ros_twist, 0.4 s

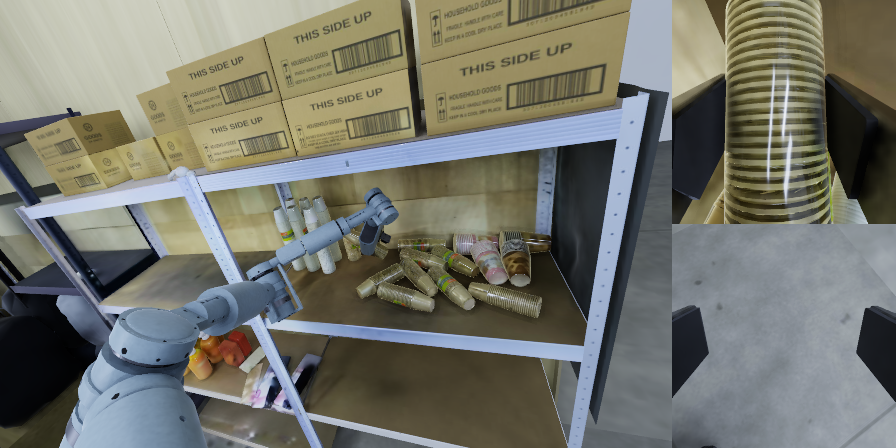R 563 -420 -287, 57 -2 -82, 0 -100 3, 88. L 700 750 80, 26 50 -82, -85 -29 -45, 45. Base. Head 55 32. Camera 145 33 613, 47 78 -41, 77 -59 -24

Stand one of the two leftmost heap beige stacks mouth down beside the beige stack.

right_twist: {linear: {x: 0.000, y: 0.000, z: 0.000}, angular: {x: 0.00, y: 0.00, z: 0.00}}
right_gripper: {position: 0.087}
left_twist: {linear: {x: 0.029, y: 0.031, z: 0.003}, angular: {x: 0.86, y: 0.52, z: -0.77}}
left_gripper: {position: 0.043}
cmd_vel: {linear: {x: 0.000, y: 0.000}, angular: {z: 0.000}}
head: {pan: 0.00, tilt: 0.00}
